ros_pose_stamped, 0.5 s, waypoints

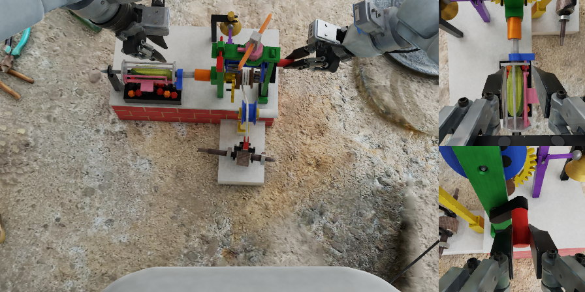R 541 -135 241, 4 70 -71, 100 -6 0, 16. L 527 118 323, 0 -40 -92, -100 5 -2, 27. Camera 104 12 1201, 26 0 -97, -1 -100 0
right_pose: {position: {x: 0.5415, y: -0.1351, z: 0.2409}, orientation: {x: -0.674, y: -0.634, z: -0.278, w: 0.260}}
right_gripper: {position: 0.0159}
left_pose: {position: {x: 0.5269, y: 0.1177, z: 0.3235}, orientation: {x: 0.674, y: -0.711, z: 0.146, w: 0.140}}
left_gripper: {position: 0.0273}

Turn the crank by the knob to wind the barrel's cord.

right_pose: {position: {x: 0.5216, y: -0.1320, z: 0.2520}, orientation: {x: -0.671, y: -0.636, z: -0.278, w: 0.261}}
right_gripper: {position: 0.0114}
left_pose: {position: {x: 0.5270, y: 0.1176, z: 0.3235}, orientation: {x: 0.674, y: -0.710, z: 0.146, w: 0.140}}
left_gripper: {position: 0.0280}
